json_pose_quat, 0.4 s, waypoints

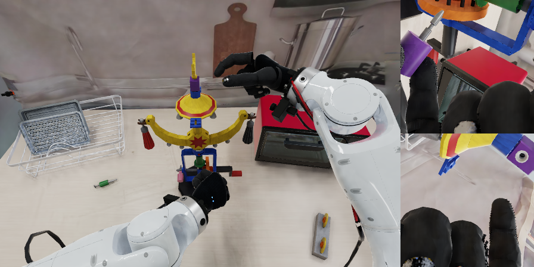R 503 -52 436, -23 97 11, -95 -25 19, 36, tips -12 -131 195, -4 -181 191, -4 -127 90, 6 -125 86, 10 -127 69. L 388 -22 152, 42 14 -90, 69 -69 22, 14, tips -18 148 187, -15 163 177, -11 134 94, -1 132 80, 10 126 67. Camera 95 -10 697, 69 2 -72, 0 -100 -3
{"right": {"position": [0.503, -0.052, 0.436], "rotation": [0.402, -0.480, 0.463, 0.627], "gripper": 0.036, "thumb": [-0.012, -0.131, 0.195], "index": [-0.004, -0.181, 0.191], "middle": [-0.004, -0.127, 0.090], "ring": [0.006, -0.125, 0.086], "little": [0.010, -0.127, 0.069]}, "left": {"position": [0.388, -0.022, 0.152], "rotation": [0.023, 0.890, 0.396, 0.223], "gripper": 0.014, "thumb": [-0.018, 0.148, 0.187], "index": [-0.015, 0.163, 0.177], "middle": [-0.011, 0.134, 0.094], "ring": [-0.001, 0.132, 0.080], "little": [0.010, 0.126, 0.067]}}

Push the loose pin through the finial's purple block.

{"right": {"position": [0.505, -0.059, 0.443], "rotation": [0.372, -0.477, 0.448, 0.658], "gripper": 0.043, "thumb": [-0.015, -0.128, 0.196], "index": [-0.006, -0.184, 0.193]}, "left": {"position": [0.402, -0.042, 0.214], "rotation": [0.072, 0.841, 0.460, 0.274], "gripper": 0.000, "index": [-0.016, 0.163, 0.177], "ring": [-0.001, 0.132, 0.079]}}
